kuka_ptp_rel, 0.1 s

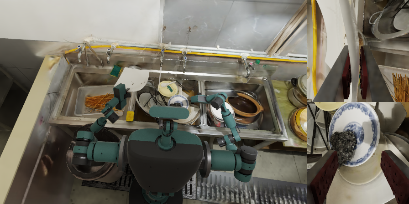R joints 159 -84 58 97 43 -99 -139, 464 -217 288, 28 45 -84, 19 -89 -42, 40. L joints -121 -80 143 -146 19 92 48, 466 252 386, 80 -30 -52, -55 -5 -83, 6. Camera -175 50 1464, 46 2 -89, 7 -100 2

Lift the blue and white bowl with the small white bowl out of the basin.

R: PTP_REL {A1 -0.93, A2 -0.52, A3 -0.65, A4 -1.57, A5 -2.85, A6 2.01, A7 -2.46}
R: GRIP(39.7)
L: PTP_REL {A1 -1.73, A2 -2.89, A3 0.44, A4 1.89, A5 4.10, A6 5.75, A7 -3.27}
L: GRIP(0.0)
